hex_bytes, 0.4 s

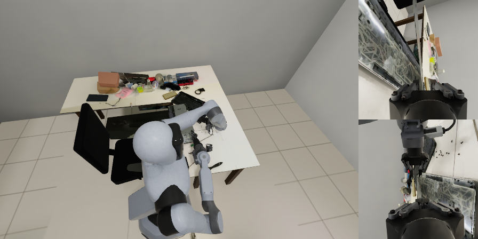R 99 1044 694, -19 29 94, 11 96 -28, 3. L 100 1086 890, -79 25 56, -10 -95 28, 22. Camera 1192, 0 79 61, 100 0 0

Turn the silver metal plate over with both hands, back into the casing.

804A5C8537048007EFCDB83F98F663800800800C10
